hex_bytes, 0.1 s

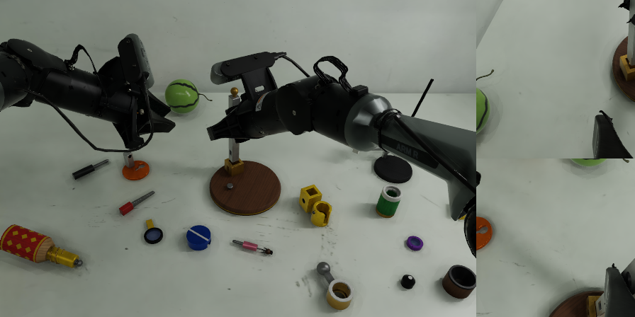R -1 404 530, -39 65 65, 86 0 51, 14. L -115 386 520, 66 62 42, 31 29 -91, 26. Camera 527, 1 67 74, 100 -1 0

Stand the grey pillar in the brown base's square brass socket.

7E2806818800800800FFF800800800800800800BDB
